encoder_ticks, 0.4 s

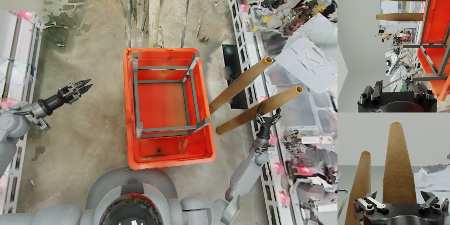R joints -67 50 72 72 56 20 -43, 472 -696 649, 84 -4 53, -5 -100 0, 96. L joints 22 -4 3 -111 0 -31 6, 515 173 746, 56 -83 0, 0 0 -100, 43. Camera 153 1 1533, 29 -17 -94, -5 -98 17
1285,2615,2864,2867,2683,2278,1554,96,2303,2005,2088,788,2047,1693,2117,43

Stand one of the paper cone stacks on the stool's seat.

1304,2608,2848,2853,2676,2282,1559,97,2303,2005,2088,788,2047,1693,2117,43
